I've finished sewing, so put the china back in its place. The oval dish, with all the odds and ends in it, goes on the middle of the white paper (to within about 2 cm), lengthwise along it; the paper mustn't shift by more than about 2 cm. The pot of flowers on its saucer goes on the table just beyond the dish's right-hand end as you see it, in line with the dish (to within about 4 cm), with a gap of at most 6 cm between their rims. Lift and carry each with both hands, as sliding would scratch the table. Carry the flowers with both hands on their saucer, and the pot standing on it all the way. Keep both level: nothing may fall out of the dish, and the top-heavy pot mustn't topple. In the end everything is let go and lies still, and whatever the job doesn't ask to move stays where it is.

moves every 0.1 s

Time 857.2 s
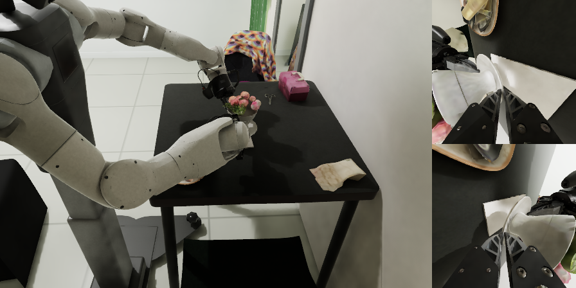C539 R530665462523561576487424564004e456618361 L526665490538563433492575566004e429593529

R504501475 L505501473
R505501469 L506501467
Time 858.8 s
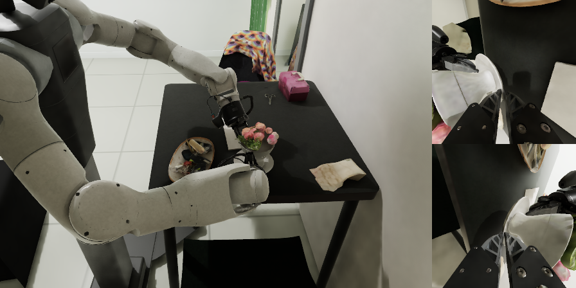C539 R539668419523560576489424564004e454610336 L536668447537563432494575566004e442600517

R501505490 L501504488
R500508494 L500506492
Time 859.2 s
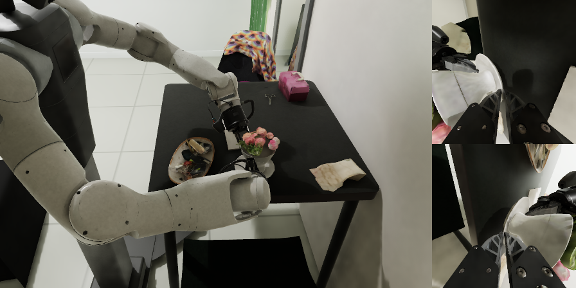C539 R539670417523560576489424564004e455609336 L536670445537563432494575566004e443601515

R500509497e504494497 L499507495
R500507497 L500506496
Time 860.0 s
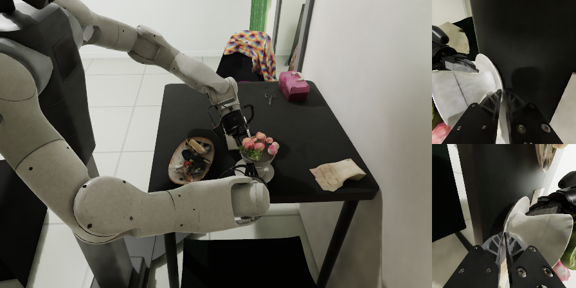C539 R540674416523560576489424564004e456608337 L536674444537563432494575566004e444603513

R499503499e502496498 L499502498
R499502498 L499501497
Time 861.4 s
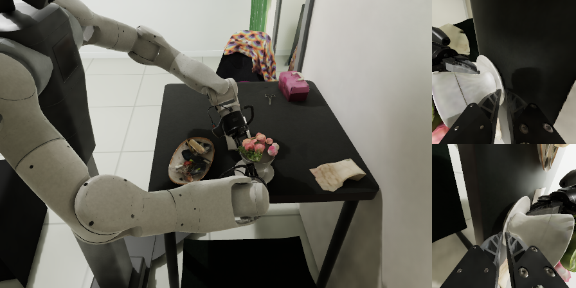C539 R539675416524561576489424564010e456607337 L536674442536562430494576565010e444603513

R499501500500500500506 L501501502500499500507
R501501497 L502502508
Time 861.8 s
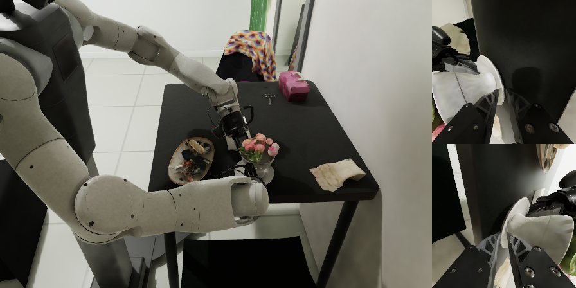C539 R539675417523561576489424564013e456608337 L536674442536562431494576565014e444603513

R500498497 L501499504
R500496497 L500496504
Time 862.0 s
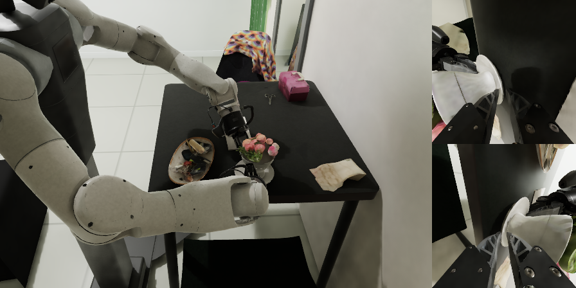C539 R539674416524561576489424564013e456607336 L536675443536563431494576565014e444603513

R498493492500500500505 L497491507501500500505
R496490488500500500505 L494488510500501500505
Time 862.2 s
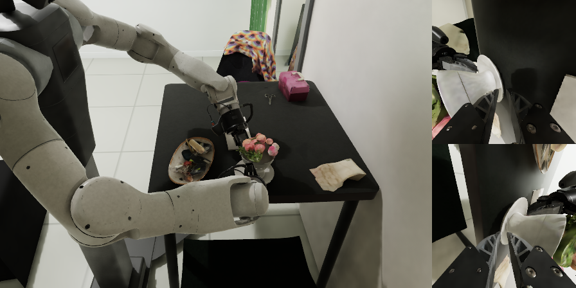C539 R539672414524561576489424564016e455607334 L535673445536563431493575566017e442602515

R486489486499502500505 L489487511500501499500
R475489488498504501500 L484487510501502499500
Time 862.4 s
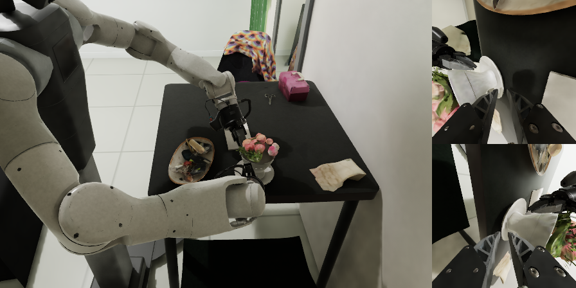C539 R536670411526562574491425566019e452606329 L533670448536563432494575566018e440600518

R467489489497505502500 L480487510501503499500
R466487489497505502500 L479488511501503499500
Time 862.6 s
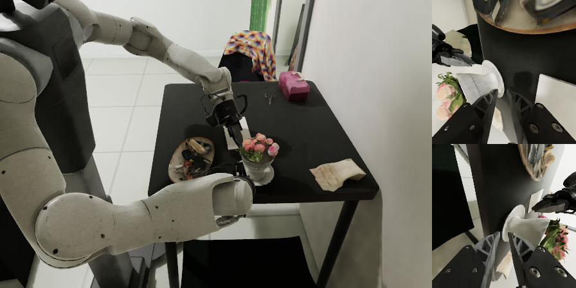C539 R530668408528564572495427568019e446604322 L529667450535564431496574567018e437598522

R466487489498505502500 L479488512501503499500
R479492494 L487493506
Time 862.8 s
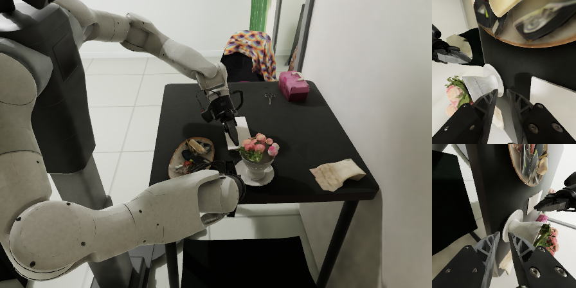C539 R524666405530565570498427569019e442602317 L525665453534564431498574568018e434596525

R478492495498503501506 L487494507501502499506
R473489490496505502506 L481492510501503499506
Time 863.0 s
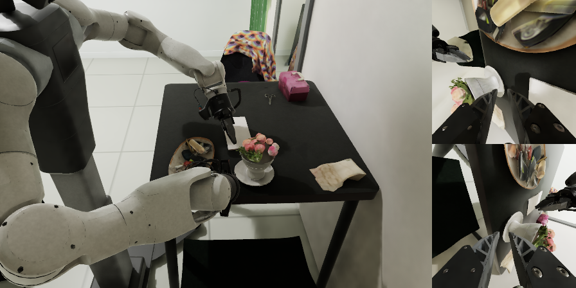C539 R520664404531567567502429570023e439600314 L522664455534564431500573568022e431594527

R466488489495505502500 L478491515501503499500
R479492495497503501500 L486494507
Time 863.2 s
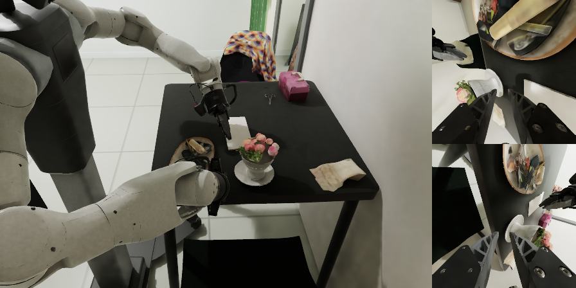C539 R514662401533570564505431572025e435597310 L519662458533565431501573569024e428592530

R477493498497503502500 L486496508501502500500
R471492495495507503500 L481495511501503500500
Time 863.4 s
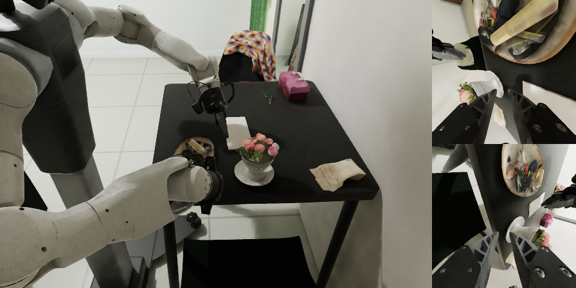C539 R510660400534572560509434574025e432595308 L516661459532565431502572569024e426591531

R463490496494507503500 L479495517502503499500
R476493500497503502500 L486497508
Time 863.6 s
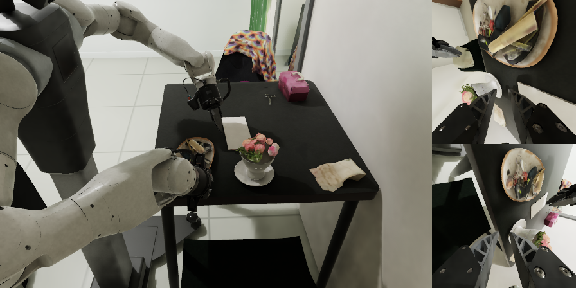C539 R504659399536575556514436576025e430593305 L513660462532565431504571570024e423589533

R477498507496504502506 L486499509501503500505
R472502510494508502506 L480499513501504499505
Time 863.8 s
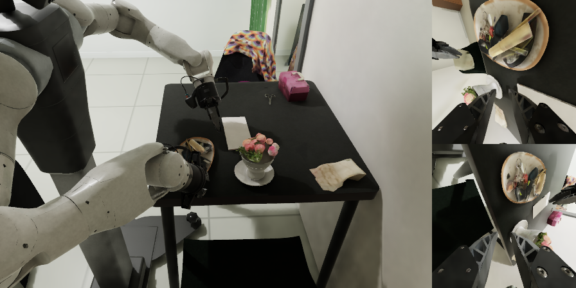C539 R500658400538577551518440578029e429593305 L509659465530566431507571570027e420587534

R462501518494508503500 L478500519502503499500
R464504520495507503500 L477502515502503500500
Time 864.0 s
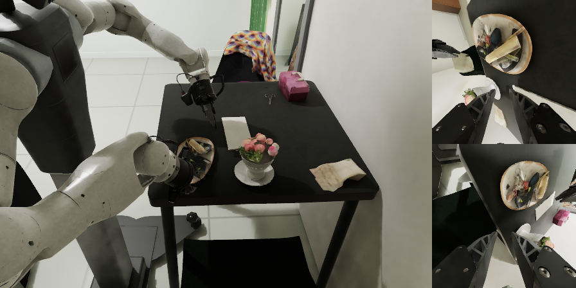C539 R493659402540580544525444579030e429595306 L505659469529567431509570571028e417585536

R466505524496506502500 L478504515502504500500
R468507522496506501500 L479505514501504499500
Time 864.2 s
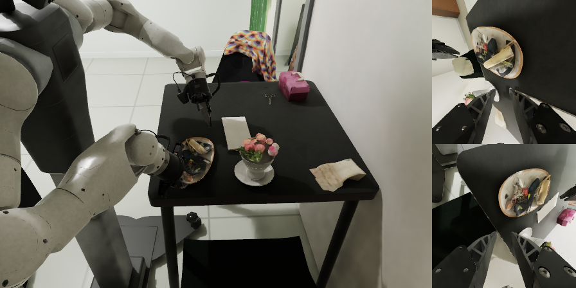C539 R487660406542582539529447580030e431599309 L500660472528567431511569572028e414583537

R477505517498503501500 L486504509
R481505513499503502500 L487505505501502500500
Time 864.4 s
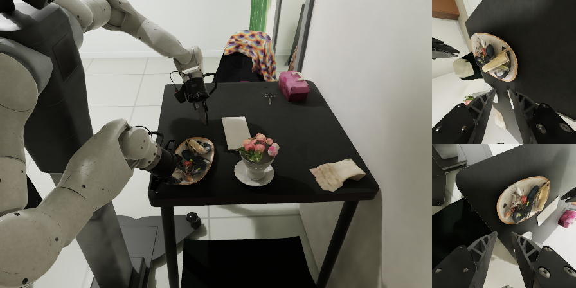C539 R483661409543583537532448580030e432603311 L498661473527567431513568572028e412582537

R484504511498504501500 L487506503
R482504513499502501500 L488506503501502500500
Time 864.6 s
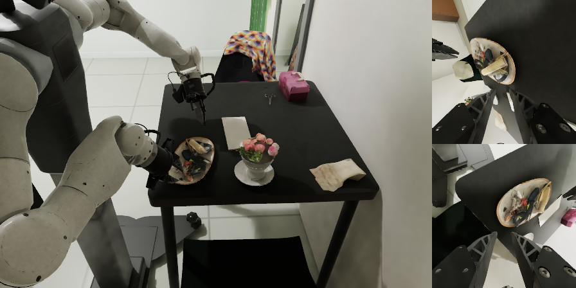C539 R480662411543583534534450579030e433605313 L495662474526568431514568572028e411581538

R486504510499502500500 L490505501
R488503507 L492503501
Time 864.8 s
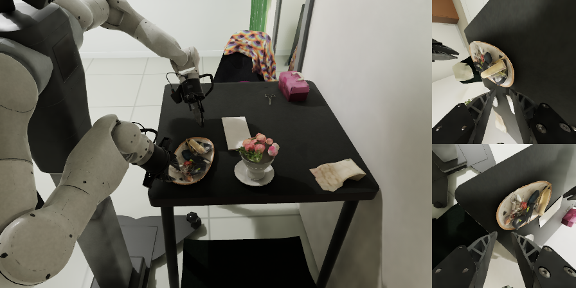C539 R478662413544583533535450579030e433607315 L494662474525568431514567572028e410580538

R489502507500501501500 L493503502501501500500
R492502505 L494503501
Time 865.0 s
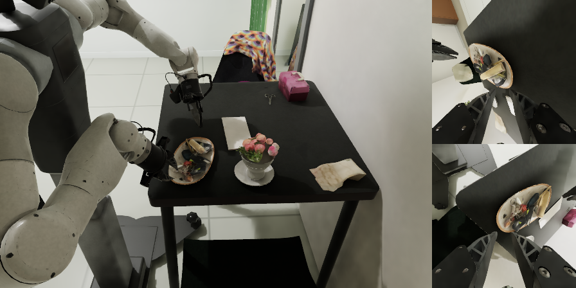C539 R476663414544584532536450579030e433609316 L492663475525569432515567573028e410580538

R493502505499501501500 L495502500
R493502504 L495502501500501499500
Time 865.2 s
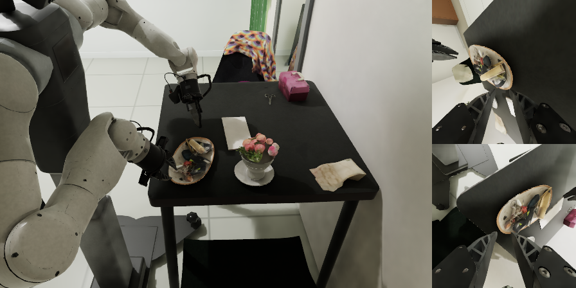C539 R475663414544584531537451579030e434610317 L492663475525569432515567573028e409580538

R494501505500501500500 L495502501
R494501504 L495503501
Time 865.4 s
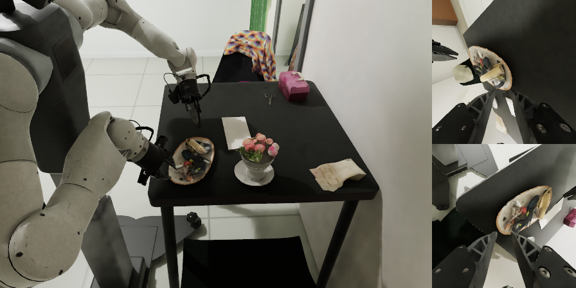C539 R475663415545584531538451579030e434611318 L491663475525569432516567573028e409579538

R494502503 L496502500
R496501501 L498501500
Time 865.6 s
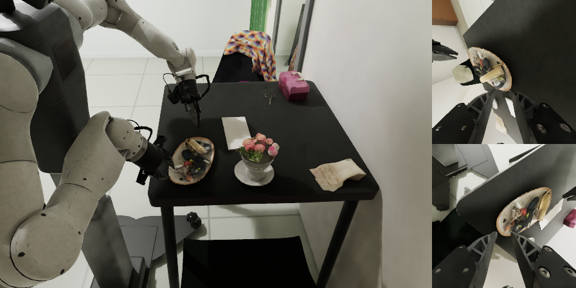C539 R474663415545584531538451579030e434611319 L490664475525569432516567573028e409579538

R498500501
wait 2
R500508501 L498508498
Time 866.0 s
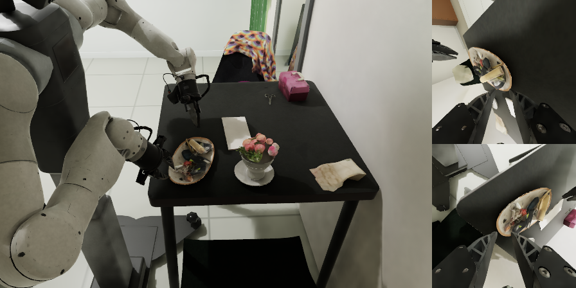C539 R474663415545584531538451579030e434611319 L490664475525569432516567573028e409579538

R501516502 L498516497
R502524502499499501492 L499522494500499501492
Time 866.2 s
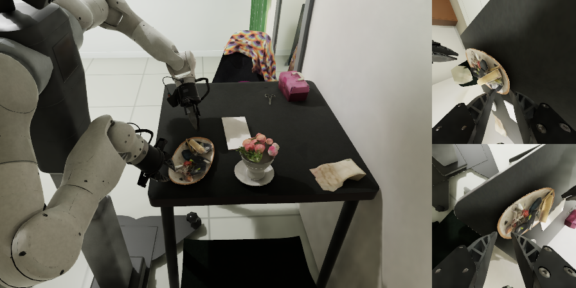C539 R474667416545584531537451579029e433612319 L490668475525569432516566573027e410581538

R503526503499498501492 L501523493500499501492
R504522503500499500489 L502519491500499500489
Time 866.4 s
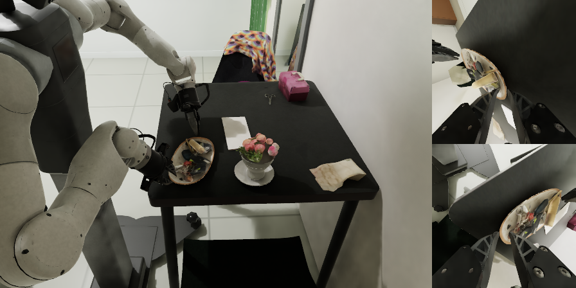C539 R475672417544584531536451579022e433613320 L490672473526569432515567573019e412583537

R504517503500500500493 L503515491500500500493
R503510502 L502508493
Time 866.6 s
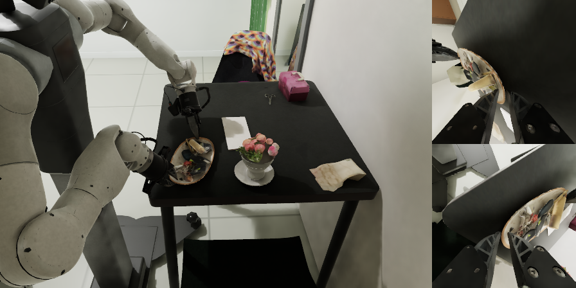C539 R476675417544584531537451579017e433614321 L491674471525569432515567573015e413585536

R502504501 L501504497
R500502500500500500483 L501502500500499500485
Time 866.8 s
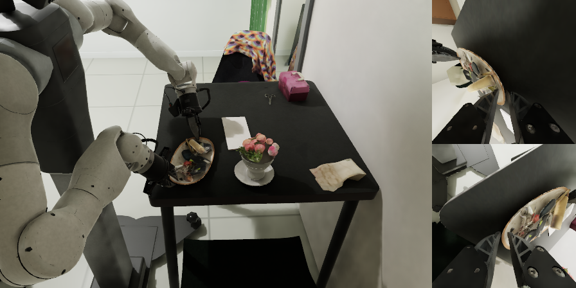C539 R476675418545584531536451579013e433614321 L491675471525569432515567573011e413586536

R500501501500500500483 L500501499500499500485
R499502499499500501492 L500501499500500500494
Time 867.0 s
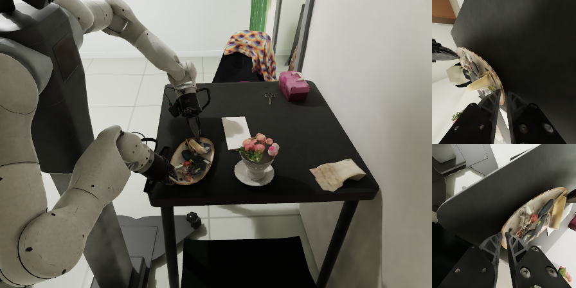C539 R476675418545584531536451579009e433614321 L491675471526569432515567573007e413586536

R499502499499500501492 L500501500500500500494
R499502499500500501492 L500501500500500500494
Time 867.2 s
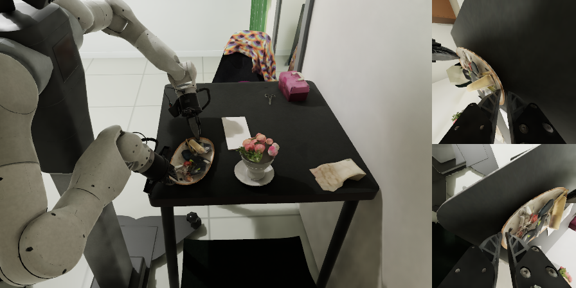C539 R476675418545584531536451579009e433614321 L491675471526569432515567573007e413586536

R499496499 L499494499
R499490500 L499488498
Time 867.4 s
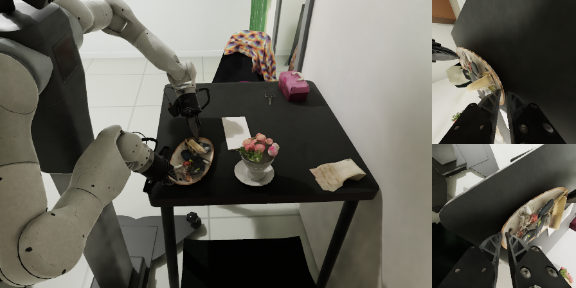C539 R476675418544584531537451579009e433614321 L491675471526569432515567573007e413585536

R501479500 L501478499
R504471500 L504470499
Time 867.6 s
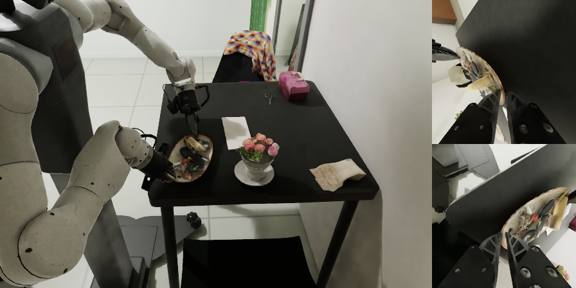C539 R475671418543585531537452580009e434614321 L490670471525569432514567573007e412583537

R504480501 L504479499
R503491501 L503491499
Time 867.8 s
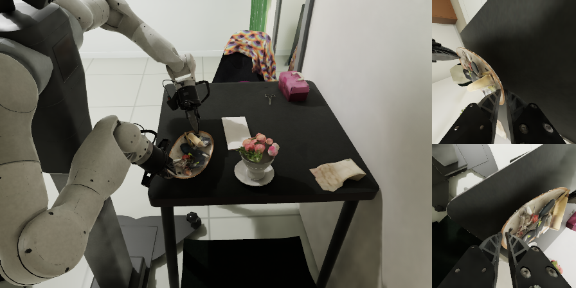C539 R476668418543585531537452580009e435613321 L490667471525569432515566573007e411582538

R502496501 L502496499
R502497501 L502497499
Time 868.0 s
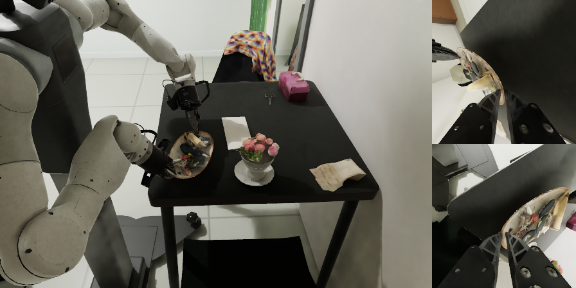C539 R476668417543585531537452580009e435613321 L490667471525569432515566573007e411582538

R502497501 L502497500
R502497501 L502497500
R502497501 L502497500
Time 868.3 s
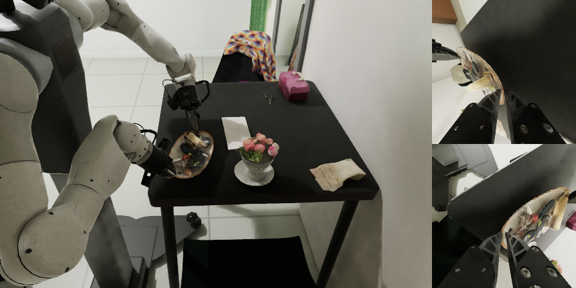C539 R476668418544585531537452579009e435613321 L491667471526569432515567573007e411582538

R502498501 L501498499
R501498501
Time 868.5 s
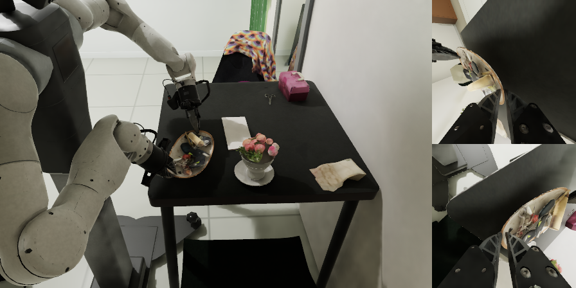C539 R476667418544584531537452579009e435613321 L491667471526569432515567573007e411582538

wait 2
R506499505 L504499505
R512499510500498500492 L508499510500498500494
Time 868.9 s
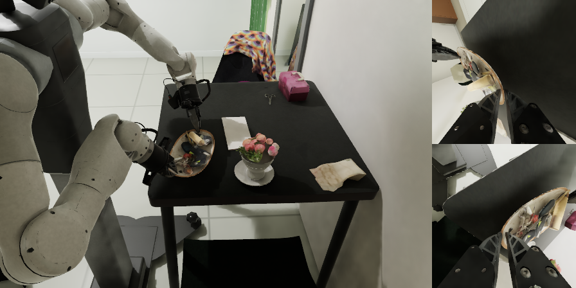C539 R477667419544584532536451580009e436613322 L492666472526569432514567573007e411581538

R520500515499496500492 L513500517500496500494
R525500519499496499492 L516501521500496499494
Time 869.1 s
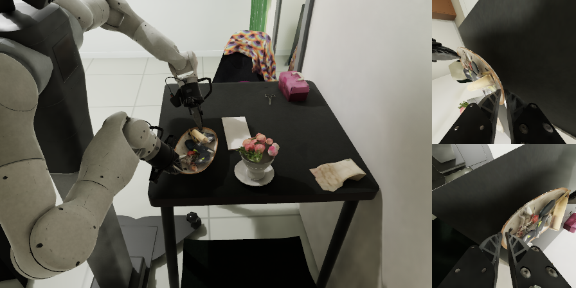C539 R481667422543584532534452581009e439614325 L495666476529568433512567573007e411582538

R528499522500496499492 L518500523500495499494
R529500522500495499492 L518500524500495500494
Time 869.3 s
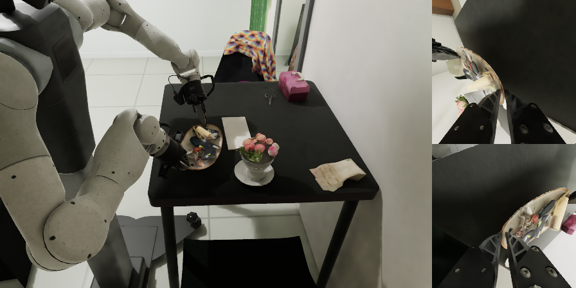C539 R487667427542584534530452582009e442615329 L498666481531568434510567574007e411582537

R526499520500496499492 L517500521500496500494
R526499520500496499492 L517500521500496499494
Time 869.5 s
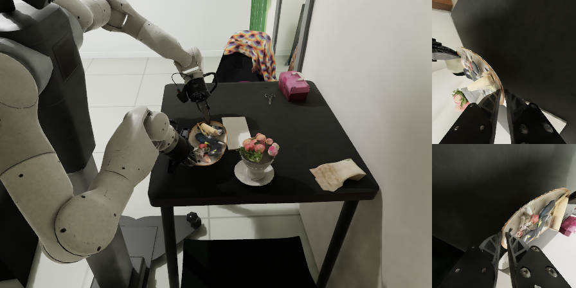C539 R492667431542584535527452583009e446616333 L502666485534568435508567574007e412582537

R528500522500495499492 L517501523500495499494
R528499522500496500492 L517500523500495500494
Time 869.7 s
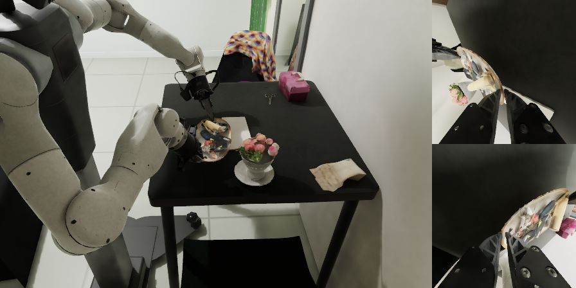C539 R496667435541584536525451584009e448616336 L504666489536568436506567574007e413583537

R527499522500496500492 L517500523500495500494
R529499523500496499492 L519500524500495499494
